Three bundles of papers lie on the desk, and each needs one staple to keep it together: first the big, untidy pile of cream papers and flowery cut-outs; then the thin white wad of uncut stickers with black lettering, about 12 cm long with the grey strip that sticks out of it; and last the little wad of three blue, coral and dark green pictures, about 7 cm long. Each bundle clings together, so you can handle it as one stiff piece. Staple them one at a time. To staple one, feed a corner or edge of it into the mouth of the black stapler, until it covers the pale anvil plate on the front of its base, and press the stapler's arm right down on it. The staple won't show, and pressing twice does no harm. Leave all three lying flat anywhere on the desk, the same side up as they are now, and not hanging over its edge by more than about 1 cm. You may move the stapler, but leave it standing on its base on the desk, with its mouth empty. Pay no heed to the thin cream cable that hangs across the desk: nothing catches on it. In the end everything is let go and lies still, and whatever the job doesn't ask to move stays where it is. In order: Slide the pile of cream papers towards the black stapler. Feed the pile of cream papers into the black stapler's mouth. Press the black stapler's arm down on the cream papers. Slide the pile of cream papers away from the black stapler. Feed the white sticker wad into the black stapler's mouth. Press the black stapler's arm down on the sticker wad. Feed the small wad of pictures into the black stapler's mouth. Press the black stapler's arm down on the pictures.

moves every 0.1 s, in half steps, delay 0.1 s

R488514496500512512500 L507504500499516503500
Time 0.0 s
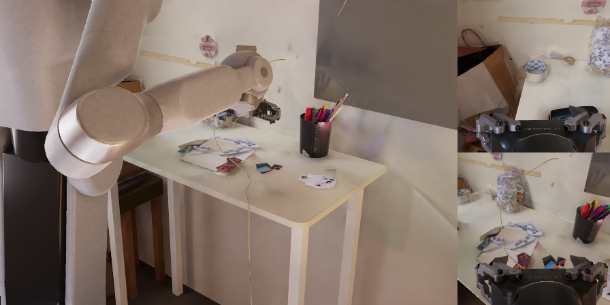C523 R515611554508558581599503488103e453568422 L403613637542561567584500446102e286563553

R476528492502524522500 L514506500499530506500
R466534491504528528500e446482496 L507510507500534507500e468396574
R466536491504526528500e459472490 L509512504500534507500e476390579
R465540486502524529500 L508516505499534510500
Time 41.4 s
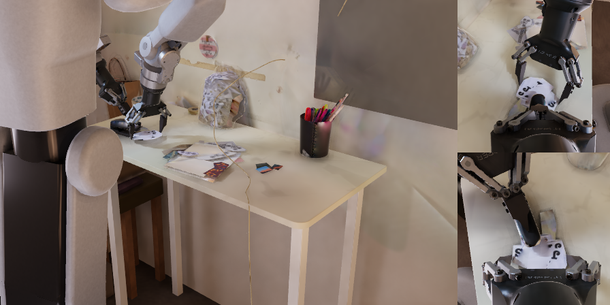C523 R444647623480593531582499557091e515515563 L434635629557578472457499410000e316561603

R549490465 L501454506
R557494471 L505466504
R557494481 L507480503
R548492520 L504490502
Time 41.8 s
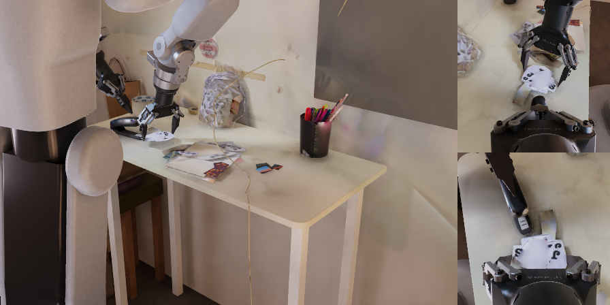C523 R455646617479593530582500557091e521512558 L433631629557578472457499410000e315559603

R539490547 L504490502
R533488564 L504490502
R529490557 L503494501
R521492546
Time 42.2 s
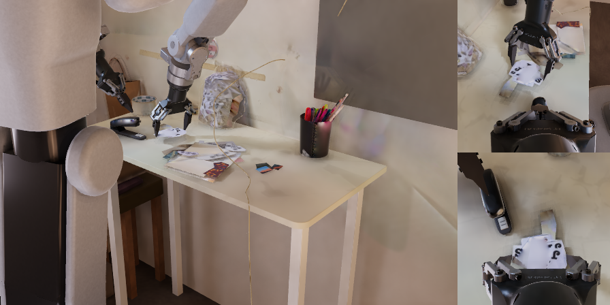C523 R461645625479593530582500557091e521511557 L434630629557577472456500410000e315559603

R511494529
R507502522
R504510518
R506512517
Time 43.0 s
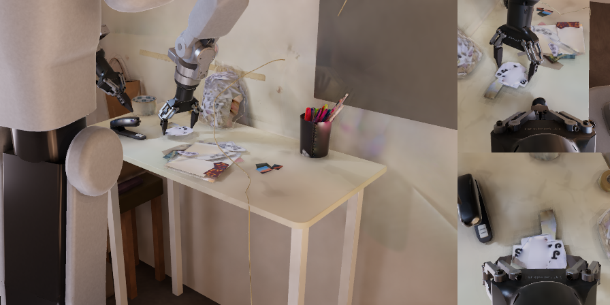C523 R465648631479593531582500557091e520513559 L434629629557577472456500410000e315559603

R498510501
R498508504
R497508502
R498504504
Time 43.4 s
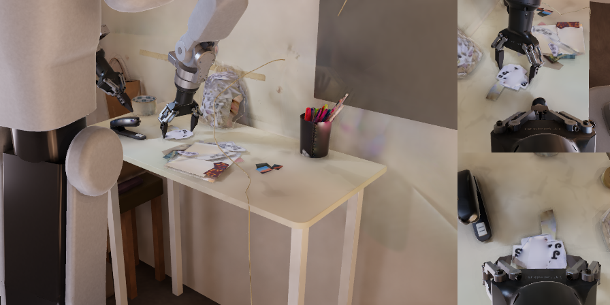C523 R465650631479593530582500557091e518514560 L434629629557577472456500410000e315559603

R498500504
R498498504
R498498504
R498498504
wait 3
R498500501501500502514
R498500501501500502511
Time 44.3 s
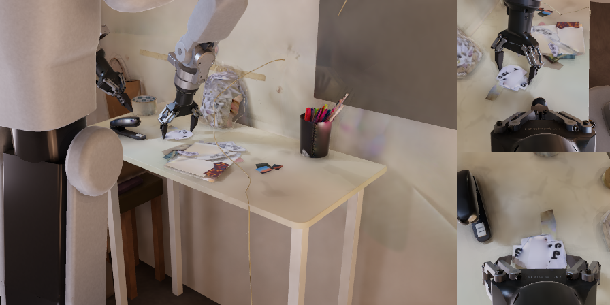C523 R464650632479593531582500557091e518514560 L434629629557577472456500410000e315559603

R502500499500500500510
hold
hold
hold
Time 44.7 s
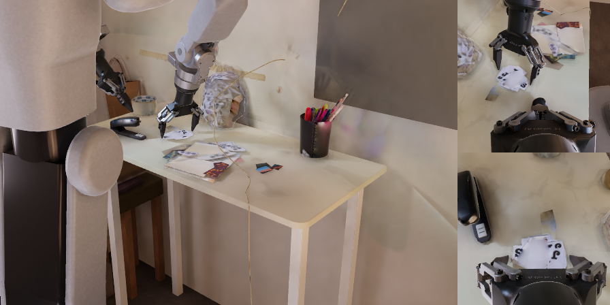C523 R464650632479593531582500557101e519513560 L434629629557577472456500410000e315559603

hold
R502474499500516500500
R502448499500532500500
R505446490501538502500
R513460475501536502500
R530482458500536500500
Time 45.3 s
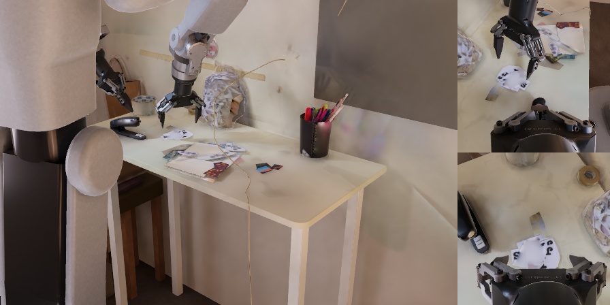C523 R468642629488593535594499534101e523511555 L434629629557577472456500410000e315559603

R536490452501538502500
R540498444499538503500
R540498444499538503500
R542498446498538501500
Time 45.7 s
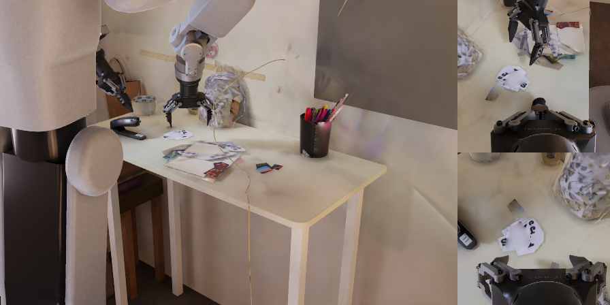C523 R476641621497593538600499510101e529511548 L434629629557577472456500410000e315559603

R540500444498536501500
R542498446501536502500
R543500445501538502500
R544502442498538501500
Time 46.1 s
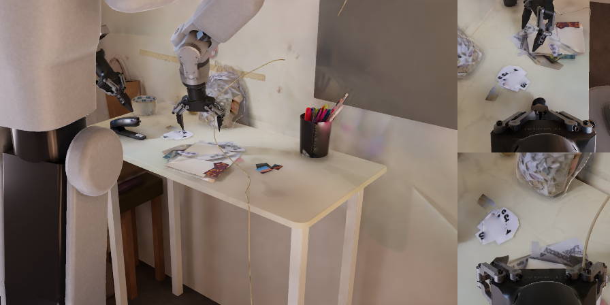C523 R487640609509592538598500479101e536512539 L434629629557577472456500410000e315559603

R542502443498538501500
R543500445498538501500
R543500445498538501500
R544500446500538500500
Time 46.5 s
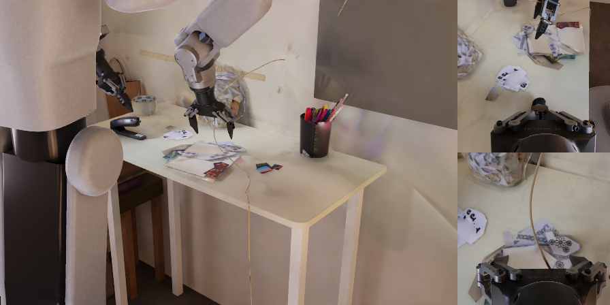C523 R496640599518593533588499453101e540514531 L434629629557577472456500410000e315559603

R543500445500540500500
R543500445499540503500
R544500446499538503500
R547500447500538500500
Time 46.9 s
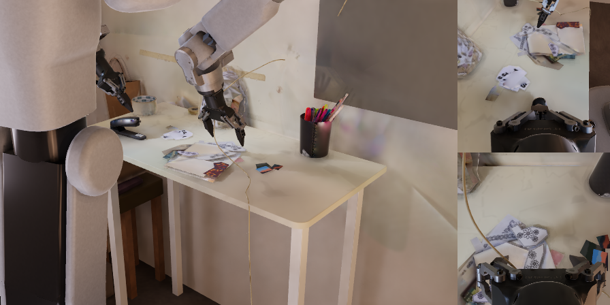C523 R506640588526593527571500430101e543515523 L434629629557577472456500410000e315559603

R544500446500538500500
R524500466498522501500
R521500473498520501500
R526498470500524500500
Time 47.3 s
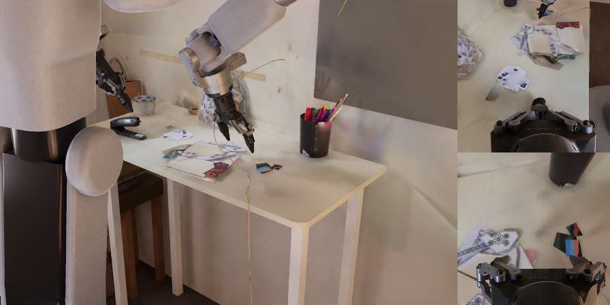C523 R513639580531593521556500417101e545517516 L434629629557577472456500410000e315559603

R528500466500524500500
R515500479500514500500e506514472
R511500484500512500500e506514475
R511500484501512502500
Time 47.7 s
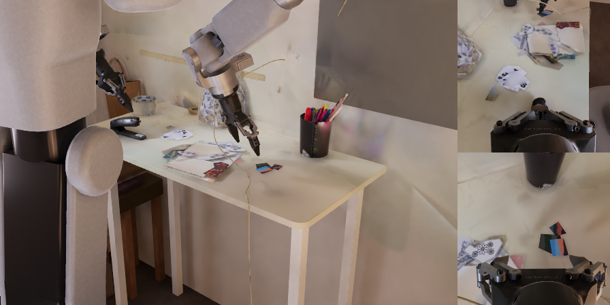C523 R517639576534592517545500411101e547518511 L434629629557577472456500410000e315559603

R513500483499512503500
R511500484498510501500
R510500489500508500500
R508500490500508500500
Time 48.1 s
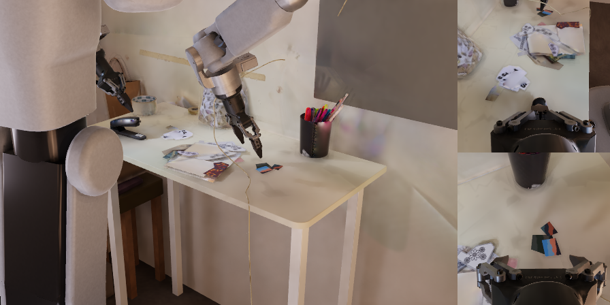C523 R519639573534593515540500408101e547519508 L434629629557577472456500410000e315559603

R508500490500508500500
R506500491500508500500
R507500489500508500500
R505500492e501510487
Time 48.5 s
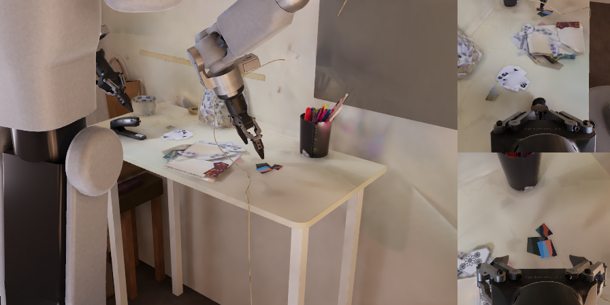C523 R521639571535593513535500406101e547519507 L434629629557577472456500410000e315559603

R500500496e502510492
hold
hold
hold
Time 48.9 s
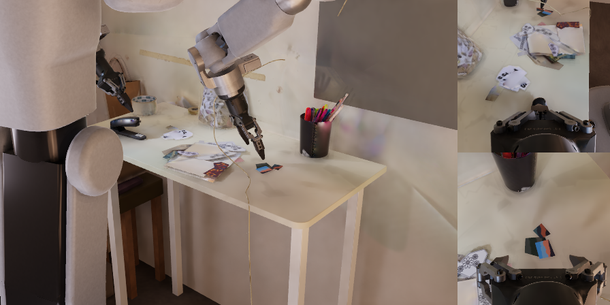C523 R521639571535593513534500406101e547520505 L434629629557577472456500410000e315559603

hold
R508516502500500500469
R517528504500498500469
R521532503499500498477
R514528500497500499494
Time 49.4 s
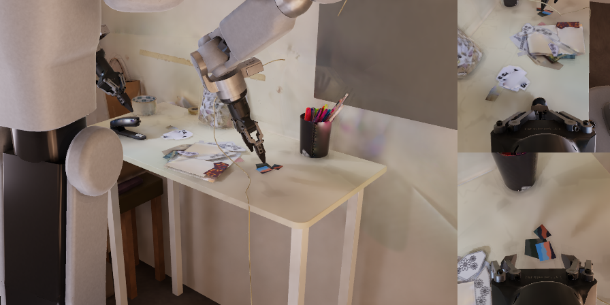C523 R523643571535593513534500406071e547522506 L434629629557577472456500410000e315559603

R508522502
R507518500
R504516500
R502516499
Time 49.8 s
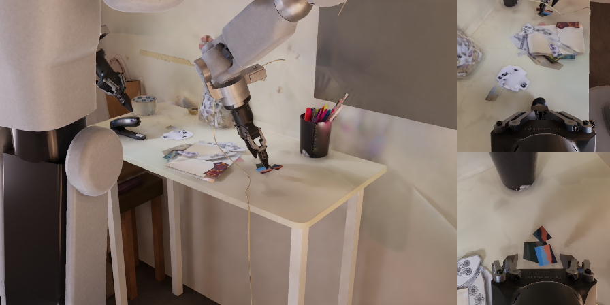C523 R525647572535593512534500406071e547523507 L434629629557577472456500410000e315559603

R502514499
R502514499
R502514499
R500510500
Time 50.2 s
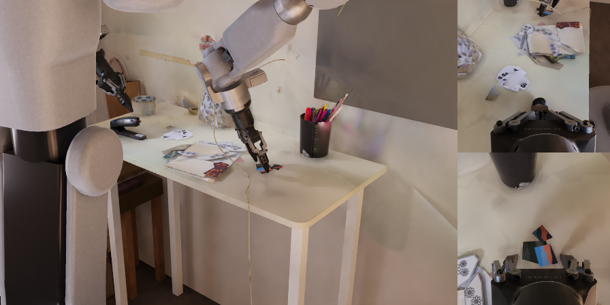C523 R525649572535593512535499406071e547524508 L434629629557577472456500410000e315559603

R500506500e499494510
Re498492508
hold
hold
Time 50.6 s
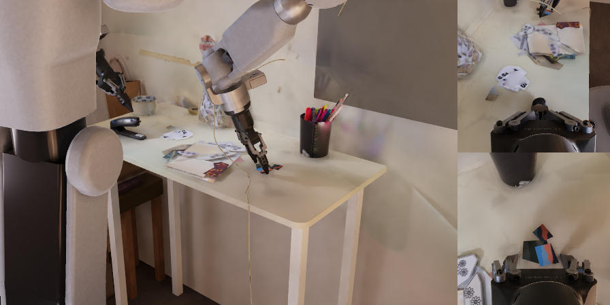C523 R525649572535593512535499406071e547524509 L434629629557577472456500410000e315559603

hold
R501502497500500500460
R501502497500500500460
R501502494500500500460
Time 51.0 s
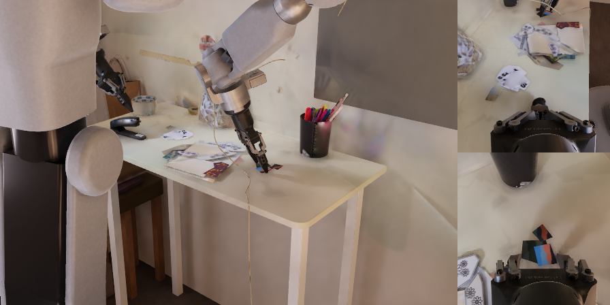C523 R524649572535593513535500406061e547524509 L434629629557577472456500410000e315559603

R501500494500500500460
R501502494500500500460
R500502496500500500460
R500480496498484501490
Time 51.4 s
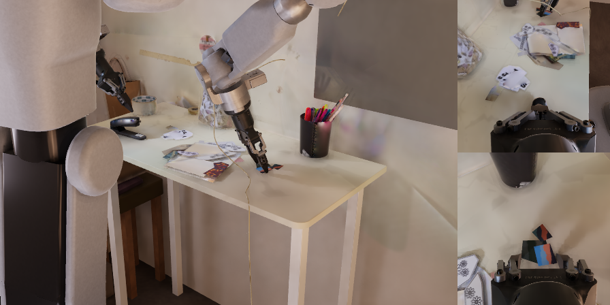C523 R525649572535593513535500406060e547522507 L434629629557577472456500410000e315559603

R499458498498468501490
R491452508502464499490
R478462514502462499490
R459480521500460500490
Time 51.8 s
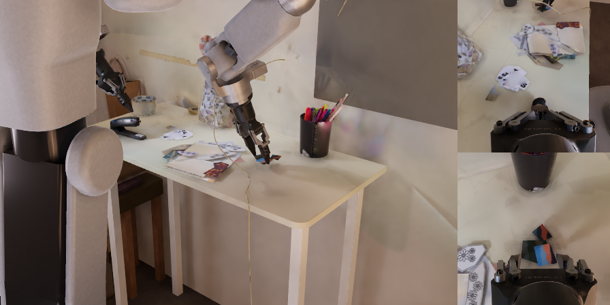C523 R523643573532593520554499416060e548519503 L434629629557577472456500410000e315559603

R450492529500462500490
R440498533500462500490e494484544
R441498534500460500490e493484545
R443498533500460500490
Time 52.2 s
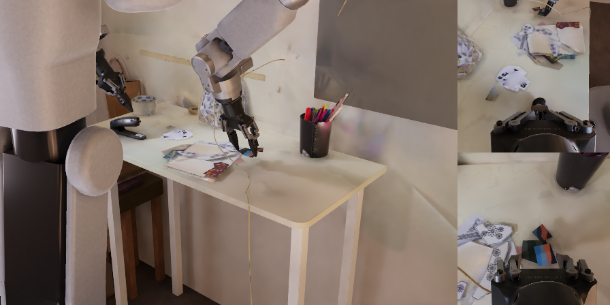C523 R512641579524593529578499437060e547516508 L434629629557577472456500410000e315559603

R443498533500462500490
R442500532500460500490
R443500533500460500490
R445500532500462500490
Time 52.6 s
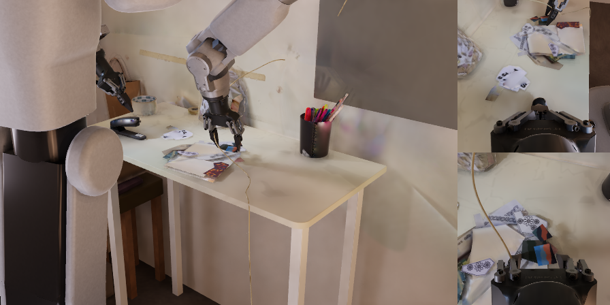C523 R502641585516593534591500458060e545514515 L434629629557577472456500410000e315559603

R445498537500462500490
R447498536500460500490
R447498536502460499490
R448498535502462499490
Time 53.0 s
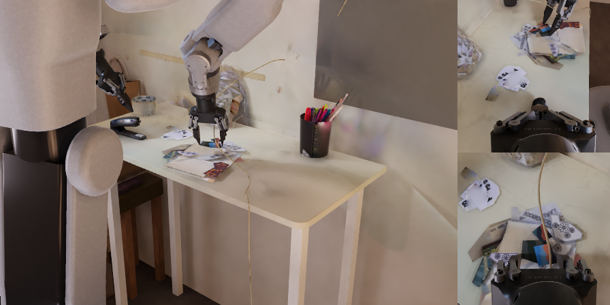C523 R490641592505593537599500486060e543512524 L434629629557577472456500410000e315559603

R446500534499462498490
R448498537499462498490
R446496538502462499490
R448498537502462499490e479498539
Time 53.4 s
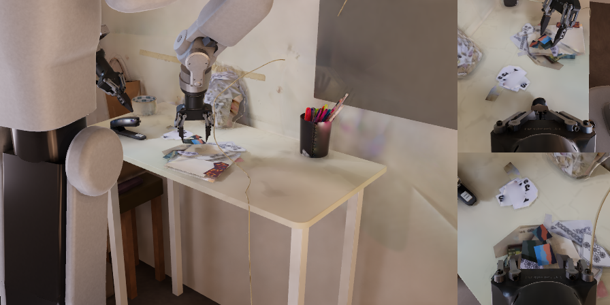C523 R479641598495593537599500514060e539511533 L434629629557577472456500410000e315559603

R447498536500460500490
R445498537500462500490
R448498537502462499490
R469498526502478499490
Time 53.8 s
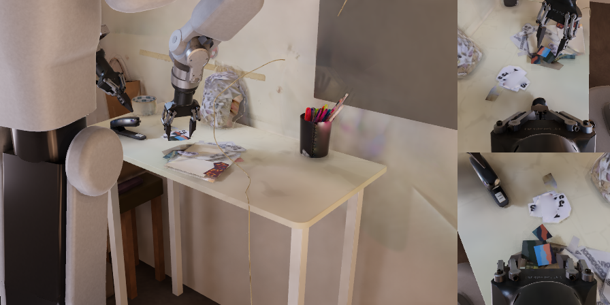C523 R465641606483593534590500544060e534510542 L434629629557577472456500410000e315559603

R477500524502482499490
R471502521500476500490
R467502523500476500490e466484540
R485500517499488498490e473482529
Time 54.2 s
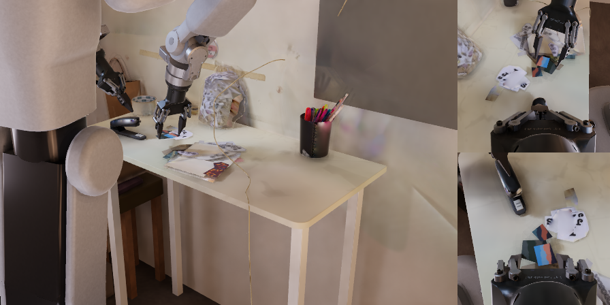C523 R459641610478593531582501557060e529509548 L434629629557577472456500410000e315559603

R491502515501490497490
R490508511502488499490
R489508512500488500490
R491508508500490500490e479492520
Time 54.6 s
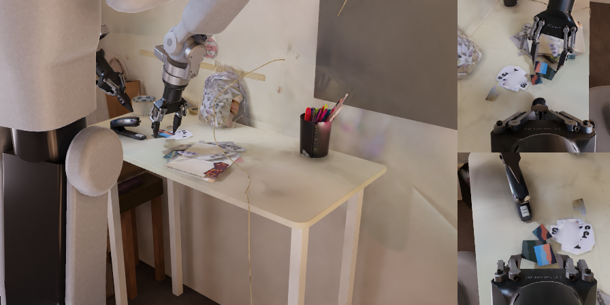C523 R457642612477592530578500563060e526507552 L434629629557577472456500410000e315559603

R492506510500492500490e479490520
R495504508499494498490
R495502510501494497490
R494504509502492499490
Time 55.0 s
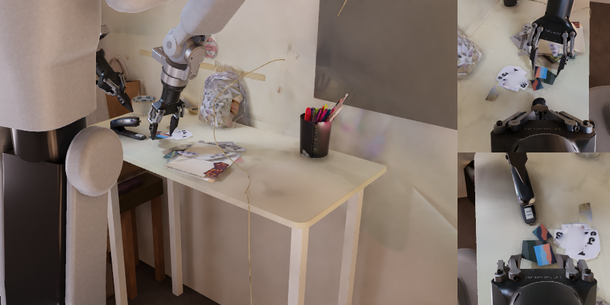C523 R455643613475593528574500567060e523507555 L434629629557577472456500410000e315559603

R494504506500494500490
R499504503
hold
hold
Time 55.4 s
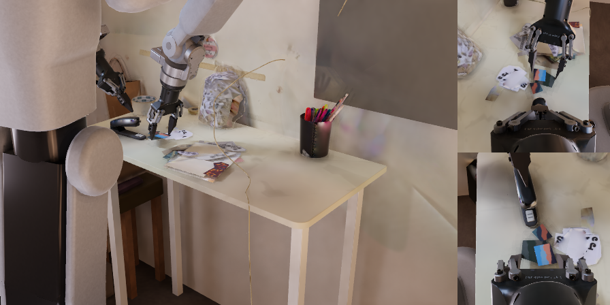C523 R454644614474593528572499569060e521507557 L434629629557577472456500410000e315559603

hold
R478504514 L500504500
R459506528 L500508500
R445504537 L502510499
R450502536 L502514499
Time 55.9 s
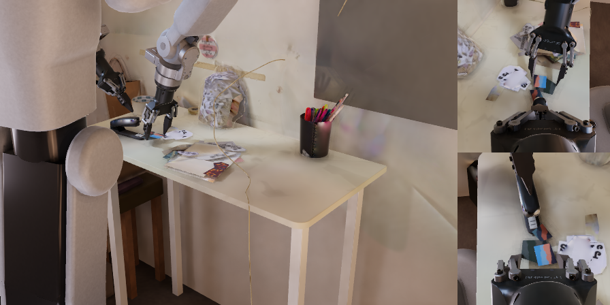C523 R449645617474593527572500569060e518509560 L434630630557577472457500410000e315559603

R451504535 L502514496
R456504532e476526522 L502514496
R472502522e487520513 L501510497
R487506513 L504518495
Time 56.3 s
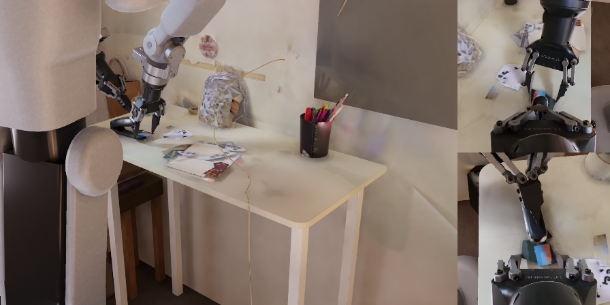C523 R440645624474593527572500569060e512513565 L434632630557577472457500410000e315560603

R496512505 L507526493
R498510501 L505522492
R501504502 L503518493
L504520495
